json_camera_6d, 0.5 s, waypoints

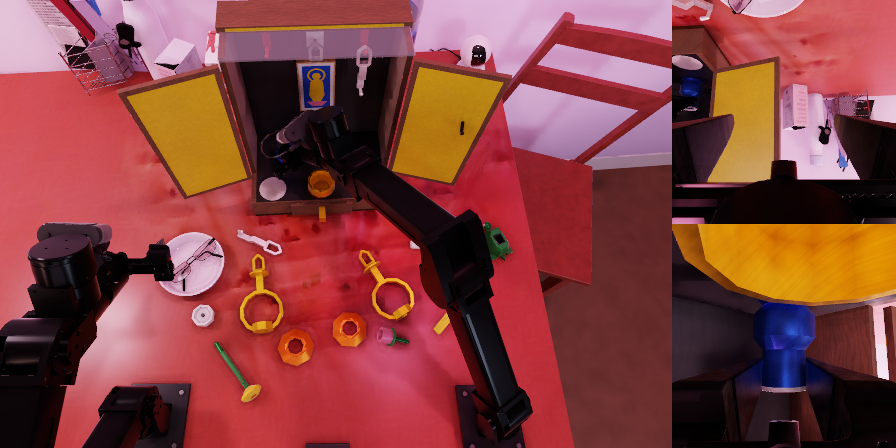R -107 -175 901, -66 -30 69, -66 67 -33, 32. L -325 33 680, -2 -42 91, -100 -1 -3, 86. Camera 861, 2 -43 -90
{"right": {"position": [-0.107, -0.175, 0.901], "rotation": [0.362, 0.677, 0.641, -0.662, 0.671, -0.334], "gripper": 0.032}, "left": {"position": [-0.325, 0.033, 0.680], "rotation": [-0.019, 0.906, 0.423, -1.000, -0.007, -0.029], "gripper": 0.086}}

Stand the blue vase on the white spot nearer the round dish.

{"right": {"position": [-0.105, -0.189, 0.871], "rotation": [0.360, 0.680, 0.638, -0.667, 0.666, -0.333], "gripper": 0.000}, "left": {"position": [-0.325, 0.033, 0.680], "rotation": [-0.019, 0.906, 0.423, -1.000, -0.007, -0.029], "gripper": 0.086}}
